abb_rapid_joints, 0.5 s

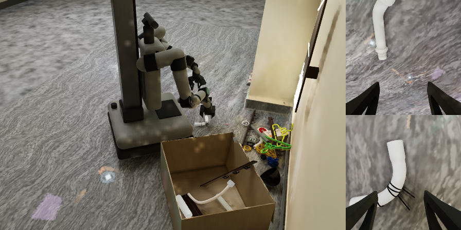R joints -10 16 -51 -89 -10 58 -26, 430 13 65, 14 26 -96, 89 -46 1, 58. L joints -22 60 -48 -114 -20 47 -60, 427 256 169, -1 -1 -100, -98 -20 1, 58. Torso joints 41. Base. Camera -332 -1613 1297, 25 79 -56, 95 -30 0
T_ROB_R: MoveAbsJ [-10.4,15.8,-50.6,-88.7,-9.9,58.2,-26.0], vmax, fine, tool0;
T_ROB_R: g_MoveTo 58.1;
T_ROB_L: MoveAbsJ [-22.2,60.1,-47.6,-113.7,-19.7,47.1,-60.1], vmax, fine, tool0;
T_ROB_L: g_MoveTo 57.7;
Set_torso [41.2];
Set_base [0.0,0.0,0.0];

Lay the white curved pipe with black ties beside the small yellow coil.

T_ROB_R: MoveAbsJ [-10.2,12.1,-49.7,-82.1,-11.8,54.5,-26.4], vmax, fine, tool0;
T_ROB_R: g_MoveTo 57.4;
T_ROB_L: g_MoveTo 57.6;
Set_base [-0.1,0.0,0.0];
